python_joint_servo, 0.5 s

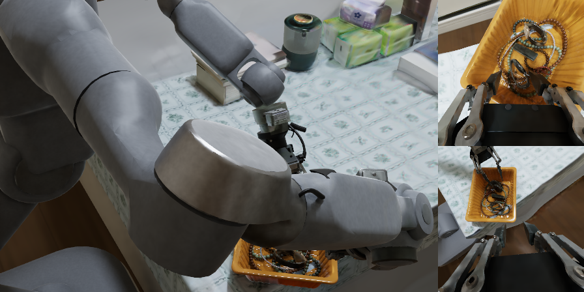R joints 53 1 -117 93 43 -8 -42, 390 -403 173, 25 43 -87, 87 -50 1, 40. L joints -5 -83 80 -62 -38 12 30, 454 -169 49, -2 -54 -84, -97 22 -12, 59. Camera -126 -854 957, 38 67 -63, 87 -49 0
right.servo_j([0.930, 0.010, -2.040, 1.632, 0.751, -0.132, -0.739])
right.gripper.move(0.040)
left.servo_j([-0.095, -1.452, 1.395, -1.090, -0.662, 0.216, 0.524])
left.gripper.move(0.059)

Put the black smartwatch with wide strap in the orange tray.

left.servo_j([-0.175, -1.325, 1.339, -1.287, -0.657, 0.301, 0.562])
left.gripper.move(0.069)
